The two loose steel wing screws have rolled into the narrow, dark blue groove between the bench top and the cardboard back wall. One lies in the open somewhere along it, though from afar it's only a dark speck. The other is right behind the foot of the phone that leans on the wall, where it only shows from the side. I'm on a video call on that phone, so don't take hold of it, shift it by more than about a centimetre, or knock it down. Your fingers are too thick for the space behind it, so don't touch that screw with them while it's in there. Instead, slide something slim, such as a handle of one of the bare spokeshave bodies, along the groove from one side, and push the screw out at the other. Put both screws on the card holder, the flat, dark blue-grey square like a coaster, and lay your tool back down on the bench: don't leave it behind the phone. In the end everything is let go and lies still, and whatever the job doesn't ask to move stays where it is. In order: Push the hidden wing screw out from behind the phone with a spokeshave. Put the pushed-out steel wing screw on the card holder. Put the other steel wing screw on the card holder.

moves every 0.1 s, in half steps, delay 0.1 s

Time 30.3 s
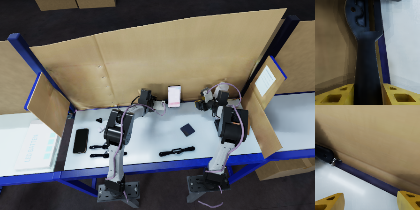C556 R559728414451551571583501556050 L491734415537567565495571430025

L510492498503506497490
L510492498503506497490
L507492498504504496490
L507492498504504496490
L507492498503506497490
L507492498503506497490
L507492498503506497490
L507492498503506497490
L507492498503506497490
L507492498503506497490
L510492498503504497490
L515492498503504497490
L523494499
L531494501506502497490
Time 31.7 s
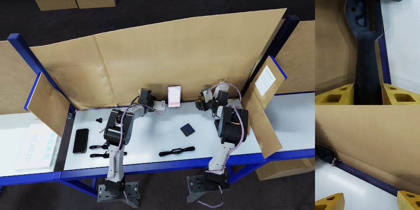C556 R559728414451551571583501556050 L491734415537566565495571430025

L538494502
L530496503
L523494505
L517492508
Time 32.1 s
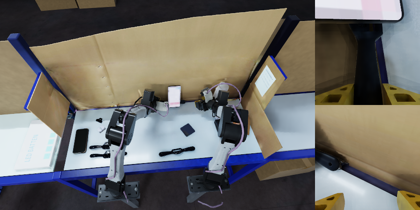C556 R559728414451551571583501556050 L496734415539565565493573432025

L517492511503494500490
L520490510503494500490
L520490510
L520492510
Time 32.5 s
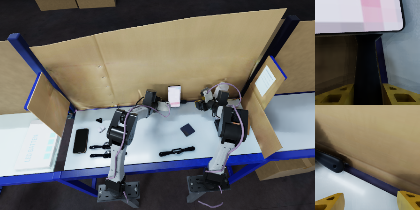C556 R559728414451551571583501556050 L499734415539565566493573432025

L515492511
L510492509
L503492508
L503492508
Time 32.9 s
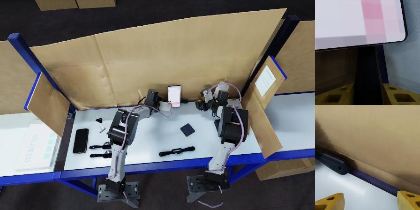C556 R559728414451551571583501556050 L500734415539564566493573432025

L502492507
L503492508
L502492507
L502492507
L502492507
L502492507
L502492507
L502492507
L500494506
L500496503
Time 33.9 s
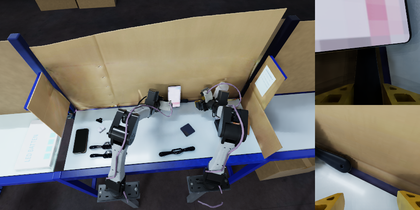C556 R559728414451551571583501556050 L500733416538564567494574433025

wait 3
L492498500
L482498499
L473498500501500499490
L471498496
L467498494
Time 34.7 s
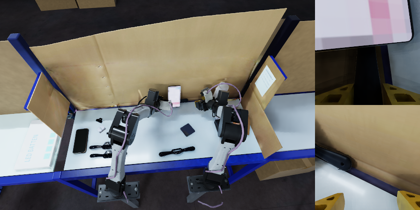C556 R559728414451551571583501556050 L500733416538564567495573432025

L469498493
L467498492502500504490
L464496492502498507490
L467496492502498507490
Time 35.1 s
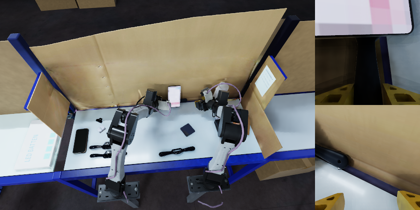C556 R559728414451551571583501556050 L498734416539564566496573432025

L464498492501496511490
L461498492501494514490
L463498490501496514490
L463498490499496513490
L463498490499496513490
L463498490499496513490
L463498490499496513490
L463498490499496513490
L467500492499496513490
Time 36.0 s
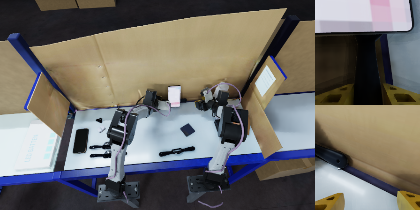C556 R559728414451551571583501556050 L497733416538564567495574433025

L477504493498496509490
L491506495
L498504496
L498504496
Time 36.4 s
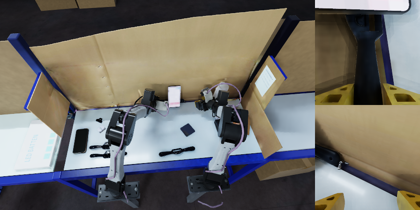C556 R559728414451551571583501556050 L494733416535565567493573432025

L498504496
L498504496
L500504497
L500504497
L500504497
L500504497
L500504497
L501504499
L501504499
L501504499
L501504499
L501504499
L501504499
L501504499
L507504498
L514504499
L524504500
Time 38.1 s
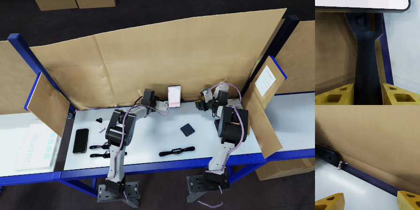C556 R559728414451551571583501556050 L494733416534566567493573432025

L529504504
L527502506
L531502507
L536502508
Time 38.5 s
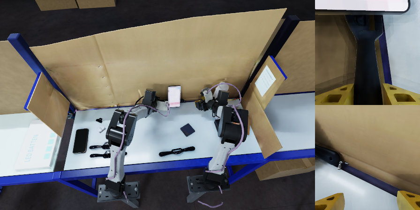C556 R559728414451551571583501556050 L494733415531567568493573432025

L540502509
L540504509503506497490
L542506511501506496490
L543506512501506496490
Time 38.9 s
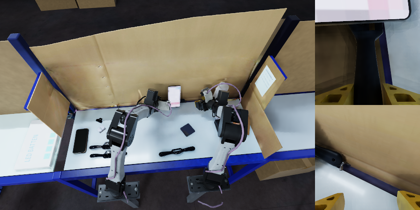C556 R559728414451551571583501556050 L496732415529567568493573432025

L542508511501508493490
L536508511503508494490
L532508510501508493490
L530508511501508493490
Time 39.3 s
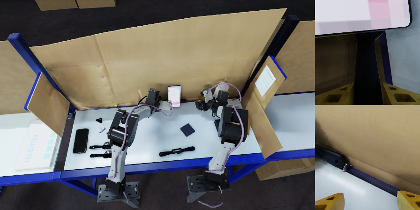C556 R559728414451551571583501556050 L497732415529568568492572431025

L530508511501508493490
L532508510501508493490
L532508510503508494490
L530508511503508494490
L530508511503508494490
L532508510503508494490
L532508510501508493490
L532508510501508493490
L530508511503508494490
L530508511503508494490
L530508511501508493490
L532508510501508493490
L532508510501508493490
L530508511503508494490
L532508510503508494490
L532508510503508494490
L532508510501508493490
L532508510501508493490
L530508511501508493490
L530508511501508493490
L532508510501508493490
L532508510503508494490
L536508511503508494490
L540508512501508493490
L546508512501508493490
L547510513501508493490
L545510514503508494490
